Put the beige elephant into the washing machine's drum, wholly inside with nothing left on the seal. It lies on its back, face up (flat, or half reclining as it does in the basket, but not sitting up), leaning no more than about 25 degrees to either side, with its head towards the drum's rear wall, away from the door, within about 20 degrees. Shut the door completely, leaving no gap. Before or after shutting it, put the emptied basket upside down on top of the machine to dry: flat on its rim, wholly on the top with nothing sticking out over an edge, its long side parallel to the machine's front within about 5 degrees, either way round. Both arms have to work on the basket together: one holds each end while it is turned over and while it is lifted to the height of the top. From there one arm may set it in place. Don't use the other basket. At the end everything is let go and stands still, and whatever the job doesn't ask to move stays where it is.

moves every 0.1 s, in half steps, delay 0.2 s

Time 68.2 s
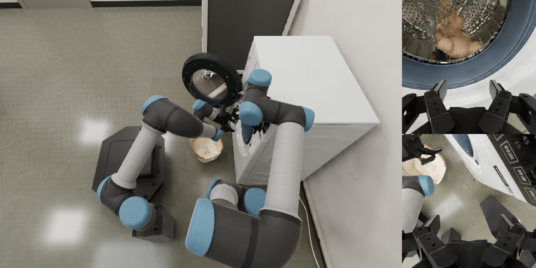C558 R549692375499600496580498440085 L553772432582555483481499402064

L494492502
L494492502
L496492502
L496494502
L498496500
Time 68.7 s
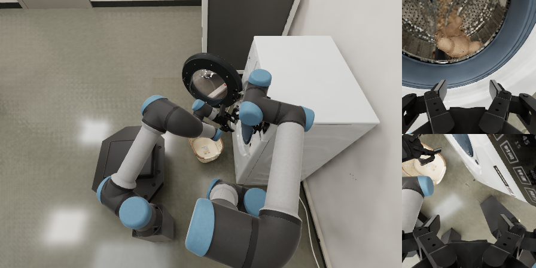C558 R549692375499600496580498440085 L553772432582555483481499402064

hold
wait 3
L475514510502498502500
L403548538503490508500
L299594565507482515500
L312590560505482514500
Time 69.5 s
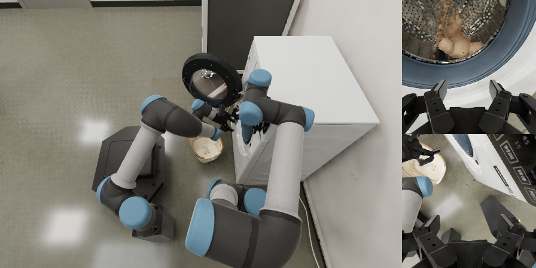C558 R549692375499600496580498440085 L551771432582555484481500402064

L221628564505476520500
L279604543503480518500
L201634532501476522500
L266608516499480518500
L202630496499476522500
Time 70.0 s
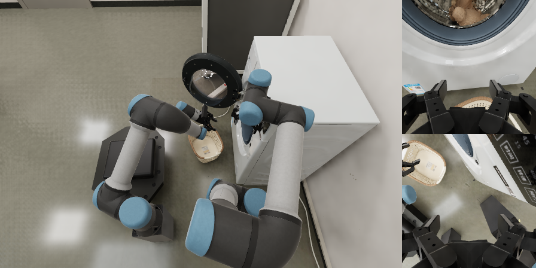C558 R549692375499600496580498440085 L517786442578562495492502400064

L272602489497482518500
L232616466497480520500
L300588467495486516500
L289592450495486516500
L323576450495488514500
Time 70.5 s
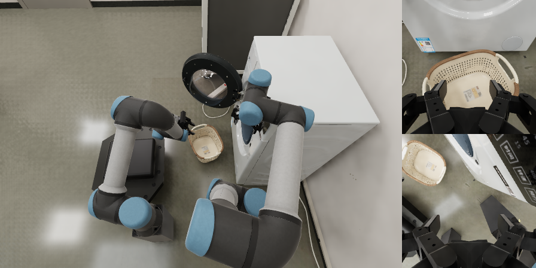C558 R549692375499600496580498440085 L478801442572569503503502400064

L371558457495492510500
L416542468496494506500
L453528479
L477518486
L489514491
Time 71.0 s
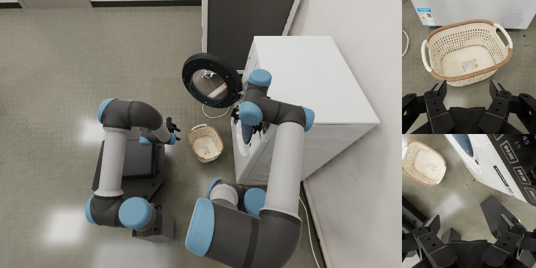C558 R549692375499600496580498440085 L457809437568573506507501400064

L494512494
L496510494
L498508496
L500504498
hold
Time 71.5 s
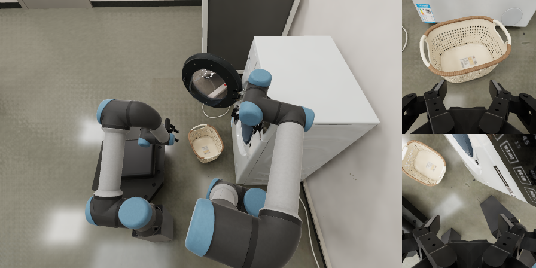C558 R549692375499600496580498440085 L456811436568573505508500400064

hold
hold
L502498502
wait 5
R501492512502498500500
R501470546506496496500
R499438598512492495500
R493404660523488491500
R481374719531482490500
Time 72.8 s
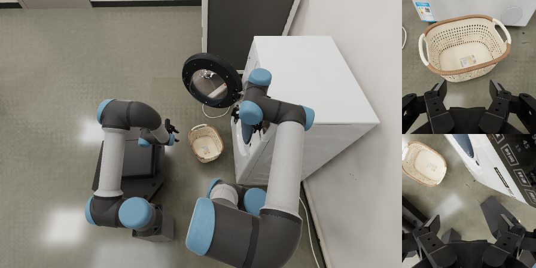C558 R549690378500600497581498441085 L456811436568573505508500400064

R481394687525486492500
R463384720531482492500
R442382745533482492500
R449406699528484494500
R427404722530482494500
